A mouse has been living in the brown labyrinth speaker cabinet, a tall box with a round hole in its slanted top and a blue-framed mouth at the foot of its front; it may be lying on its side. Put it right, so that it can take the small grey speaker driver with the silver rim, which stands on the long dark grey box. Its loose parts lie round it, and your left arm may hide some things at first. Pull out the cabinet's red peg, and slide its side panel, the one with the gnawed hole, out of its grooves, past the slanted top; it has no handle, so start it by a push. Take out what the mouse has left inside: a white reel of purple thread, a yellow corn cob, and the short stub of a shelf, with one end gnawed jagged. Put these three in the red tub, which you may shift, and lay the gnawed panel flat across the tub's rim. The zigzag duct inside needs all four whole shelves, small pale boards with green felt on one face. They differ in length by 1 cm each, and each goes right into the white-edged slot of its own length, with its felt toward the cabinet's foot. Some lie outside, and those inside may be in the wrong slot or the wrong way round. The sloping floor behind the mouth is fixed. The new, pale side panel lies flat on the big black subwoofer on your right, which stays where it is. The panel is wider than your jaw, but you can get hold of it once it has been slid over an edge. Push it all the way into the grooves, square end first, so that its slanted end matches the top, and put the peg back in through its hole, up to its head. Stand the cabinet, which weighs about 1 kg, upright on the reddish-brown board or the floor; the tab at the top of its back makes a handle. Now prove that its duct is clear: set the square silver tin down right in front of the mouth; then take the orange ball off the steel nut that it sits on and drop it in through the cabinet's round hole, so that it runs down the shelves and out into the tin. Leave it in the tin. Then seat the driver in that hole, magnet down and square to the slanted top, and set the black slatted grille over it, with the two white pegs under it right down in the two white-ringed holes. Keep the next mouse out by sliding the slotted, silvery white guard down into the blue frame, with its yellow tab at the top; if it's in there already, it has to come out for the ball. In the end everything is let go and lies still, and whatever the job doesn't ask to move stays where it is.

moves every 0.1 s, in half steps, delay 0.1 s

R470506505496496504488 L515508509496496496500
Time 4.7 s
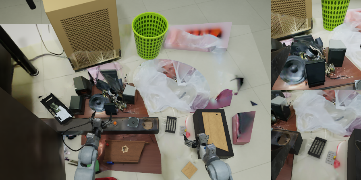C561 R579792339482557580597500522102e608748191 L445788375518524595598499481101e422786215

R441512509493490509488 L528516518493494493500
R423512513493488513491e543482550 L542518522493494491500e503508534
R453508508497492508500e546464538 L526514516496496496500e472500527
R454514504494492505500 L531514513494498497500
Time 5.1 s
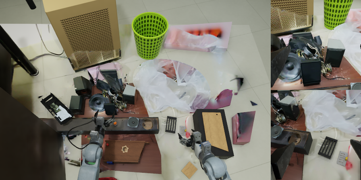C561 R567793341473558577596507528090e613747197 L450790378515527595599494486101e425787219

R440520507491490509500 L534518517491494495500
R425516513491488513500e536484563 L544518522491492491500e510508539
R455508510495492507500e541464551 L527512516495496494500e479500532
R456512506494492505500 L529514515496498496500
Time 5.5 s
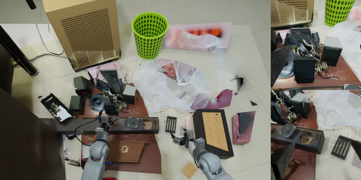C561 R556796343465560572593515533090e618744206 L456793381512531594599488491101e425788224

R440516507493490509500 L530518519493494495500
R427516513493488513500e516504563 L544520522491494491500e514506541
R453508510495494509500e523482552 L527514514493496495500e483500536
R459510508494492505500 L527512516496496496500
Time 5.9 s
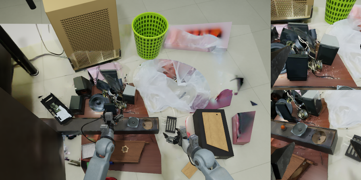C561 R545798344457561567590522538090e621745215 L462797385510535593599484496101e427789230

R439514509493490509500 L532516519493494495500
R427514513493488513500e491532555 L544520522491494491500e516504545
R455508510497494506500e506500546 L527514514493496495500e483498538
R457510508495494507500 L526512516496496498500
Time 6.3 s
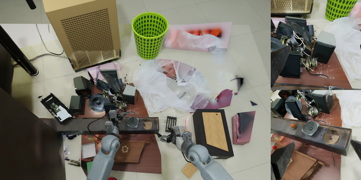C561 R534801346449561561586529542090e620748224 L467800388507539592598479501101e429790237

R440516505493490509500 L532516519493494495500
R426518507491488513500e485528552 L544518522491494491500e520500544
R456512506495492507500e502498544 L527512516493496495500e487496539
R458514500496490504500 L524512516496496496500
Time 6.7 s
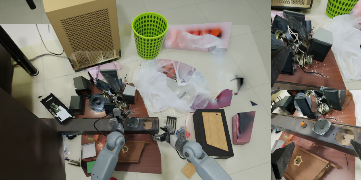C561 R522803347441560554581537546090e618752231 L473803391505544590597475507101e431790244

R443522493496488504500 L530518519493494495500
R429526490494486505500 L542522522491492491500e520496544
R455516494496492502500e502494542 L527512516495496494500e490492541
R459516492500490496500e508482545 L519516512494496499500
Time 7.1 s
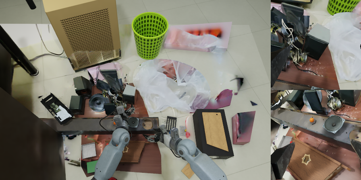C561 R510807345435559548576541551090e616755238 L479806395503547588595471512101e433789250

R452528482503482490500 L517530513490494495500
R433532474501478492500 L529534515489494491500e510492541
R458522484500488496500 L511522513493494495500e481490540
R462520483502490496500e499490538 L505514508493506509500
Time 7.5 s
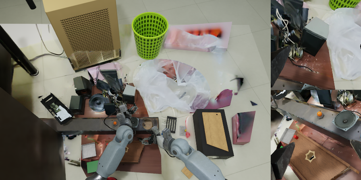C561 R501812341434562541572536560090e614755246 L482811397502553585593468518101e433788257

R454528476503484492500e498488546 L504516504491514513500
R443536465501480490500 L500518504489516515500e450480543
R462522477499488494500 L498514502493510511500e447478541
R462522477500488496500e491496535 L494510505495512512500
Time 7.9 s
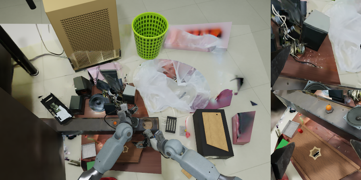C561 R492817336433565535567532567090e612756253 L482814397504558581597477512101e426785263

R454528476503484492500e488496547 L500518500491516513500
R441536465503480490500 L494522499487518515500e453472540
R462522477501488494500 L496512500493510509500e453472540
R464522477500488496500 L490512503495510510500
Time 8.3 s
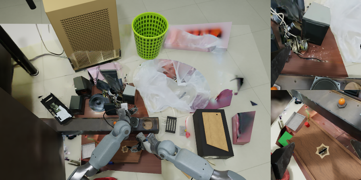C561 R483822331433568529561528574090e609757260 L481818397507564577599485503101e418781270

R458530476501484492500e480494550 L494522497491516513500
R441536465501482492500e471494563 L486526497487518515500e457464540
R466522481501488494500 L490514501493510511500e459464540
R466526477501486494500 L488512503495510512500
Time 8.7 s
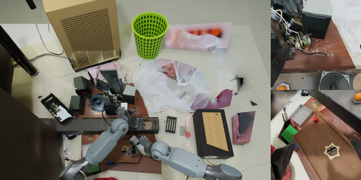C561 R474827325433570523554525580090e604757268 L479822396509569571600493495101e411775276

R458534476503484492500 L493522495489516513500
R442538463501480490500e457498562 L484526495487518515500e467460539
R468526479501488494500e477480556 L488514501493510511500e467458537
R487532489505482488500 L486520501491514515500
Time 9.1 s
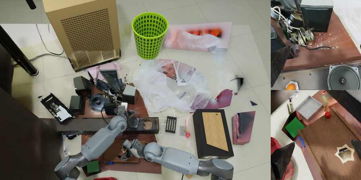C561 R465832320434573517547521586090e598758276 L478826395510575565599500485101e406769282

R493550485504474480500 L488532495486522519500
R495548486504472476500 L482522498491514513500e477458536
R508542495506474473500e459456578 L488506503498504504500e476462528
R520540502507474471500e459442582 L494500503
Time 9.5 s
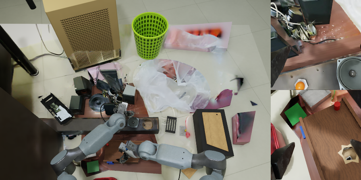C561 R465842316444582508533513593090e591753287 L476830394510580560597506475101e402763288

R529542505509472471500
R531542505508474473500 Le490474521
R526536504504478478500e459454554 Le486464525
R521528506504482482500e460454550 L494498505
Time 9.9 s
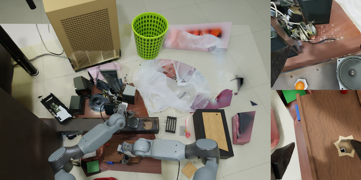C561 R469849316458591503517505598090e584745299 L476830394510580560597506475101e400758291

R515516509503490490500
R512514505503494492500 Le494474519
R512516503501492492500e472466529 Le490466525
R510516501501490492500e463456537 L494498505
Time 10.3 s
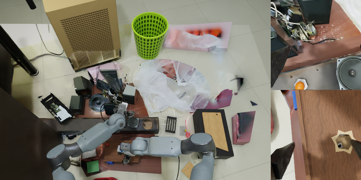C561 R471852316464593501511503599090e578739305 L477830394510580560597506475101e399755293

R515514509505492490500
R517514507503492490500
R512514501501492492500e464466525 Le496472518
R509510507503494494500e464460527 Le494466523
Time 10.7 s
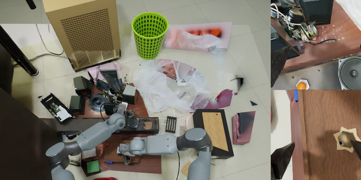C561 R473855316469595500505501600090e573734310 L477830394511580559597506475101e398751295

R509504507504496496500 L494498503
R506502503
hold
hold
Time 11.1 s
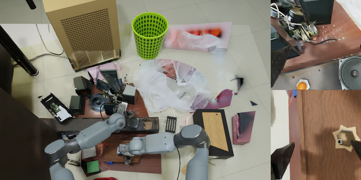C561 R474855317471596501503500600090e569730312 L476830394510579560597507475101e397746299

hold
Le499474516
Le497450532
Le500436540
Le506434540
Le509434537
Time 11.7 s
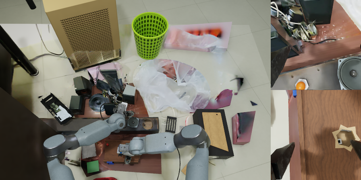C561 R474855317471596501503500600090e569730312 L476830394510580560597506476101e397737304

Le515434537
L506498501e521436536
L504498502e525436534
Le529436534
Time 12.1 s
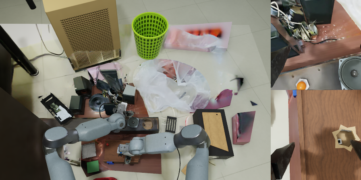C561 R474855317471596501503500600090e569730312 L476830394510580560597506476101e400724311

Le533436531
Le537438529
Le541440527
Le544442524
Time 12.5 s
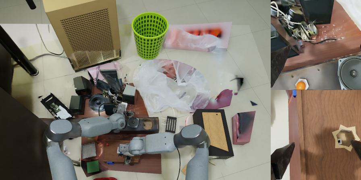C561 R474855317471596501503500600090e569730312 L476830394510580560597506476101e407712316

Le548444522
Le552446519
Le554448517
Le558452515
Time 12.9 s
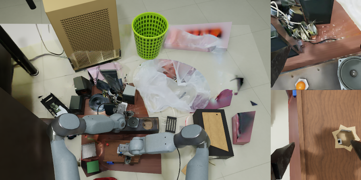C561 R474855317471596501503500600090e569730312 L476830394510580560597506476101e416701320

Le559454513
Le563458508
Le565460506
Le567464504
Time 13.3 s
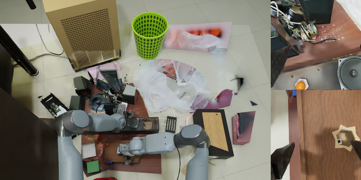C561 R474855317471596501503500600090e569730312 L476830394510580560597506476101e428693322

Le568468502
Le570470500
Le572474496
Le572478494
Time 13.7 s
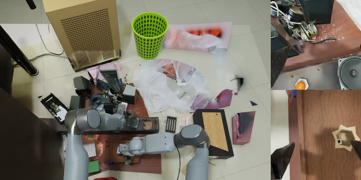C561 R474855317471596501503500600090e569730312 L476830394510580560597506476101e441688322

hold
hold
hold
L504498500
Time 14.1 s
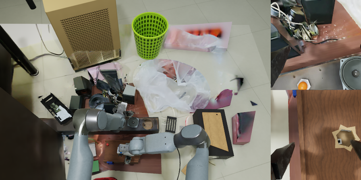C561 R474855317471596501503500600090e569730312 L476830394509580560597507476101e447686322

L504498500
hold
hold
hold
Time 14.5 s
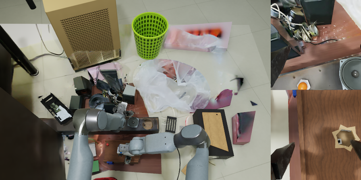C561 R474855317471596501503500600090e569730312 L476829395510579560597507475101e447685322

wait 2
L486510473492506505460
L471518448485512507460
L460524435481516510460e450490500
L468514461489510507467e438500502
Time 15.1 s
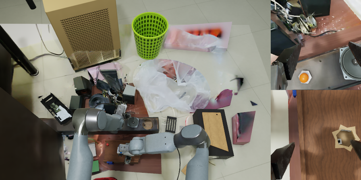C561 R474855317471596501503500600090e569730312 L472832386510585552594509467061e445684321

L475514462488508503479
L479518446484514505489
L460522435481514510500
L468514461488508505500e442504497
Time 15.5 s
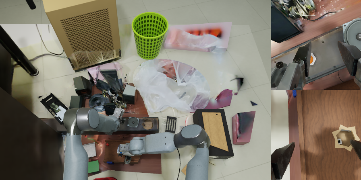C561 R474855317471596501503500600090e569730312 L467836377511590542590509458041e437683321

L469514463488508505500e429510496
L469518449484510505500
L470522434481516508500
L474514460488510505500e459506496
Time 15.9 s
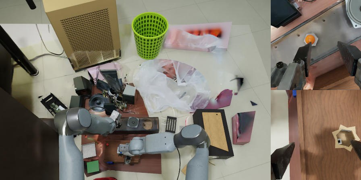C561 R474855317471596501503500600090e569730312 L461839367510594532586508450041e429683321

L469514463488510505500e451510494
L471518448484512505500
L468522435483516508500
L472514458489510507500e474508496
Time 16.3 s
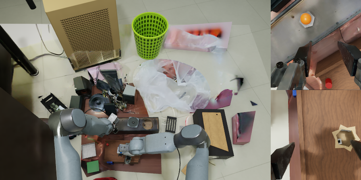C561 R474855317471596501503500600090e569730312 L455842358509597522581507441041e424684320

L470514458489508507500e469510495
L471518450484512505500
L468522439483514508500
L470516460489508507500
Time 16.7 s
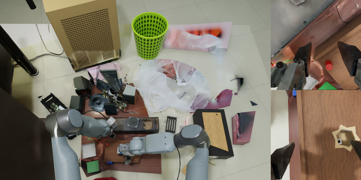C561 R474855317471596501503500600090e569730312 L449845348505599513576504435041e421685320

L479512466490508505500e480510498
L479512468490510505500e476512496
L481512470490506503500
L488508475492506503500
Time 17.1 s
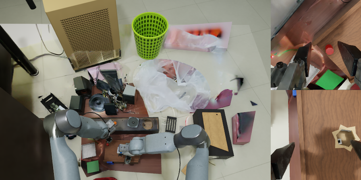C561 R474855317471596501503500600090e569730312 L445848341503600505571502430041e419686319

L486506483496504502500
L487506485496504502500
L488506483494504503500e484510497
L489506485496504502500e482510498
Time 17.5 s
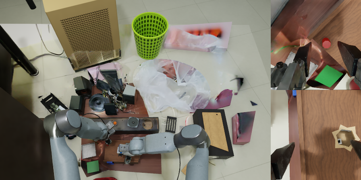C561 R474855317471596501503500600090e569730312 L443849338501600502569501428041e418687319

L493506491498502502500
L493506489496502502500
L495504490
L496502498
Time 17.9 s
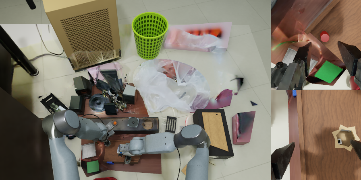C561 R474855317471596501503500600090e569730312 L442849336500600500568500427041e417688319

L496500502e490504497
Le490504497
hold
hold
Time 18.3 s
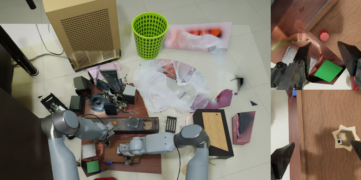C561 R474855317471596501503500600090e569730312 L442849336500600500568500427041e416689319

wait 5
L502520500
L504538500
Re481478512 L506548497
Re477470516 L508548499502502498500
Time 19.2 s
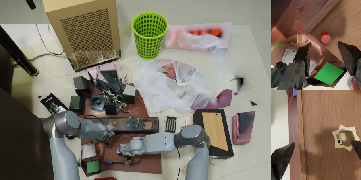C561 R473855317470595501504500600090e569729313 L442855336500600500568500427041e416693320

R505500506 L506530499502502498466
R504502504 L502510500500502500466
L502500504500500500476
L502500502500500500493
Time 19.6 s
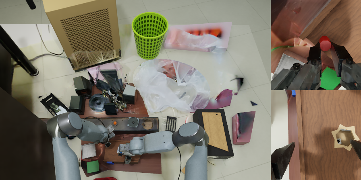C561 R474855318471596502504499600090e567726314 L442859336500600500568500426015e417697321

L502500502500500500492
L502500502500500500492
L502498502
L502498502
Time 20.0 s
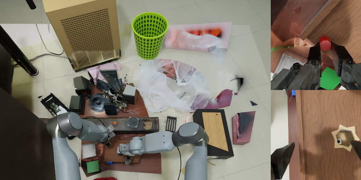C561 R474856317471596501504500600090e566727314 L442859336500600500568500426015e417696320

L502500502
hold
R500514498 L502480502
R498528498 L502460502
R500540496 L502450502e481458490
R500542496 L502450500e481458488
R532526495499502494500e496500500 L504470500
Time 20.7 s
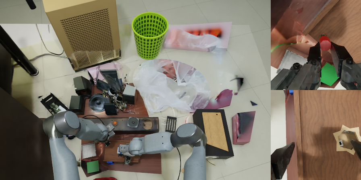C561 R473861318470596502503499600090e565728314 L442851336500600500568500427015e415692319

R562510494499500488500e512480503 L504488500
R548500498499500490500 L502498496
R552502499499500490500 L502498496
R564500494499500490500
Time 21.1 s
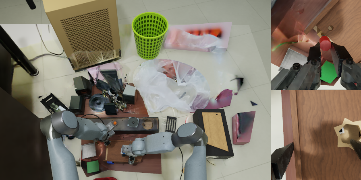C561 R482862317476597501504500600090e566726314 L443850336500600500568500426015e414689319

R556502495499500490500
R548502496499500492500e501472508
R546500494499500492500e497468508
R554500497501498490500
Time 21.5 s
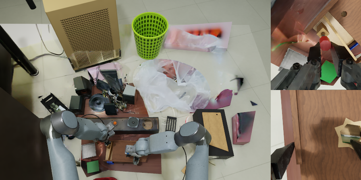C561 R493863317482598501504500600090e568723314 L443849336500600500568500426015e414689319

R532500495499498494500
R528500496499500494500
R528500498
R530502497500500496500e493478507
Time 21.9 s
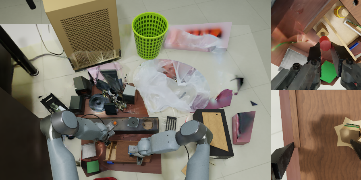C561 R498862316486599501504499600090e568719315 L443849336500600500568500426015e414689319

R526502496500500496500e485476509
R524500498
R520500496500500496500
R518500496
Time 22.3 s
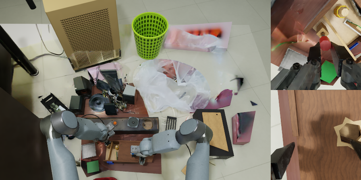C561 R502863316488599501504499600090e567716316 L443849336500600500568500426015e414689319

R520502496500500496500
R518502496e490488505
R510502497e488490505
R506500497
